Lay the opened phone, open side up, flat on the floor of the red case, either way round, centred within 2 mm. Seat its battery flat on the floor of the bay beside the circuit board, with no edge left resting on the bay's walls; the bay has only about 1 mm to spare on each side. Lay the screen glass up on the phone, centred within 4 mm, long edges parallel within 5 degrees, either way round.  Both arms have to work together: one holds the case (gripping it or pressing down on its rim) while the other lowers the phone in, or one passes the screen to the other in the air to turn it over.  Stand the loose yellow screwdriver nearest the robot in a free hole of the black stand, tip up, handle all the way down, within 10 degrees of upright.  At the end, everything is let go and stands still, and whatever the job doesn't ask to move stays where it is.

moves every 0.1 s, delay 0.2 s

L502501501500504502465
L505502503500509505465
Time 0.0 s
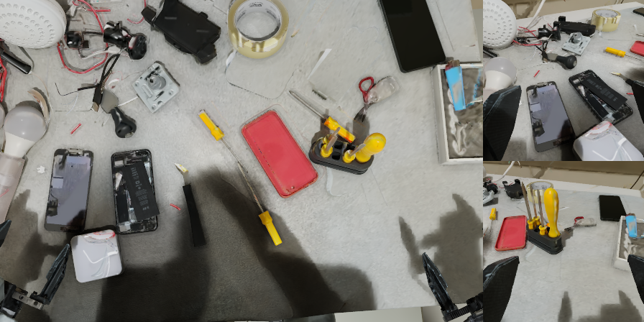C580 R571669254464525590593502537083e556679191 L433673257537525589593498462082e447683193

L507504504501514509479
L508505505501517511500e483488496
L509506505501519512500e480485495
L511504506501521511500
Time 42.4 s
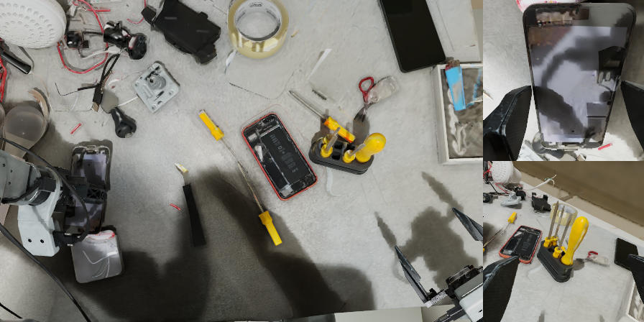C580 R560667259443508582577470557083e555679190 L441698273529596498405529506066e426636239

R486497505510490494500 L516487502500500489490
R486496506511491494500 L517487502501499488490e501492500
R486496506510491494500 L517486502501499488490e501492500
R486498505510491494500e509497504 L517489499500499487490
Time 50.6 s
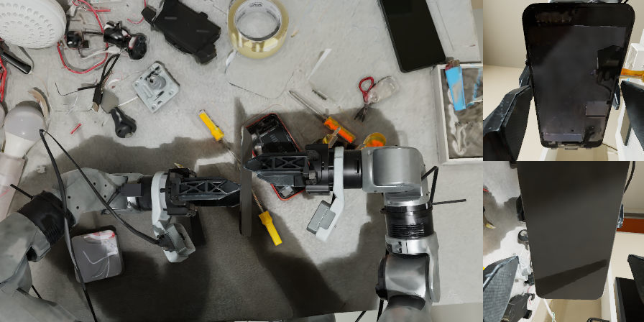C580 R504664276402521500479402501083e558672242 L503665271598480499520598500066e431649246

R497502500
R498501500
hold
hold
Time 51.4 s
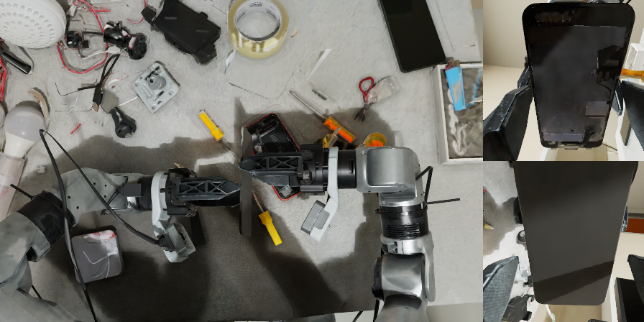C580 R503665276402521500479402501072e557672242 L503665271598480499520598500066e431649246

R500500500500500501492
R500500500500500501492
R500500500500500500492
hold
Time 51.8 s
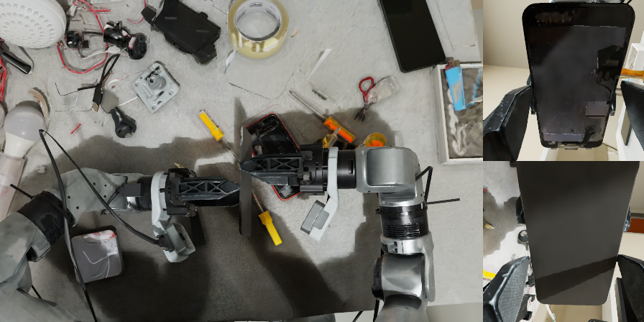C580 R503665276402522500478402501066e557672242 L503665271598480499520598500066e431649246

hold
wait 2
L501500500500500500514
L500500500500500500514
L500500500500500500510
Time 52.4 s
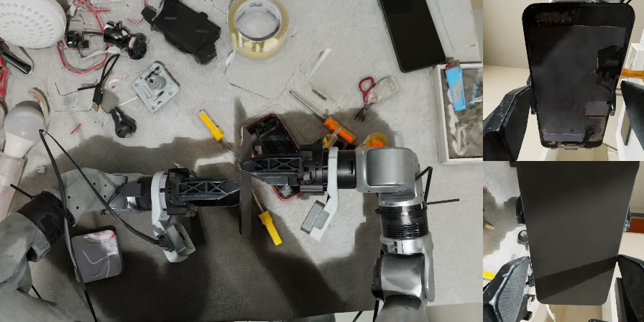C580 R503665276402521500479402501066e556672242 L503665271598480499520598500068e431649246

hold
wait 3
L495501500499500501500
L489503500
L484505499498500502500
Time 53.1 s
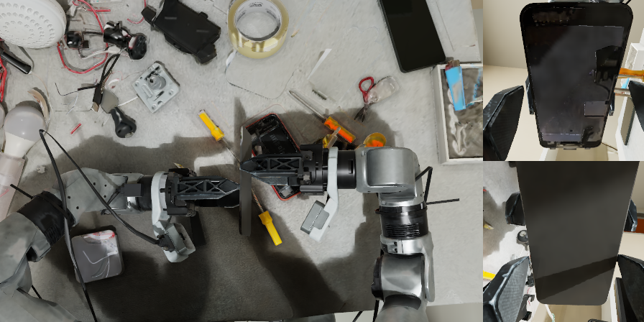C580 R503665276402521500479402501066e556672242 L502665271598481499519598500078e431649245

L484506499
R500501502501499496490 L485507498498501504500
R499502505502497492490 L485507498498501505500
R500504503503495485490 L485508497497501507500
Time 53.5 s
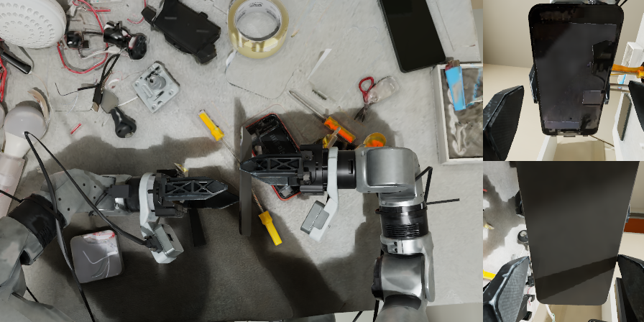C580 R503665276403523500477403500066e557671243 L498667270598482499518598498078e429648244

R501506499504494482490e512477512 L485508496496501507500
R502508496504493480490e514475511 L486508495496501508500
R501509495504492480490 L486509495495501509500
R501511497504492480490 L486510494495502511500
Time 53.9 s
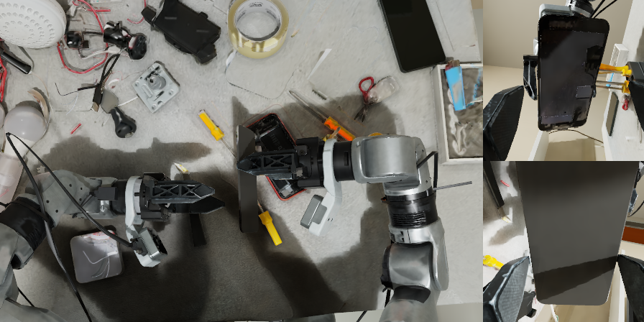C580 R504666277410543496458410492066e559665247 L493669269599489498511599494078e428646242

R503511498504493479490 L487511493494502512500
R504513501504494479490 L487511492494502513500
R505514503504494479490e499474512 L487511492493502513500
R505515505504494480490e497474512 L488511492492501513500
